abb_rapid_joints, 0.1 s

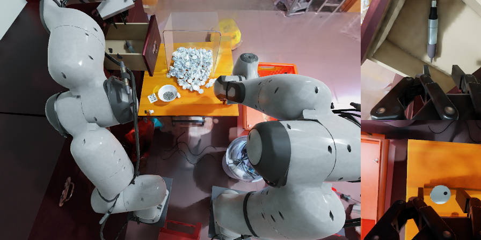R joints -4 15 9 -126 -3 140 -4, 544 -154 20, -2 1 -100, -18 98 1, 57. L joints 17 27 -1 -62 4 103 -23, 716 438 350, 22 13 -97, -61 79 -3, 43. Camera 67 0 845, 36 12 -92, 16 -98 -7
T_ROB_R: MoveAbsJ [-3.5,15.0,9.2,-126.5,-2.8,139.9,-4.2], vmax, fine, tool0;
T_ROB_R: g_MoveTo 57.2;
T_ROB_L: MoveAbsJ [16.8,26.9,-0.6,-61.8,4.2,103.2,-23.4], vmax, fine, tool0;
T_ROB_L: g_MoveTo 42.5;

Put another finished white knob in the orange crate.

T_ROB_R: MoveAbsJ [-2.9,14.4,8.8,-127.5,-3.9,141.5,-2.6], vmax, fine, tool0;
T_ROB_R: g_MoveTo 17.6;
T_ROB_L: MoveAbsJ [15.8,25.5,0.1,-63.5,6.3,103.7,-24.8], vmax, fine, tool0;
T_ROB_L: g_MoveTo 41.8;
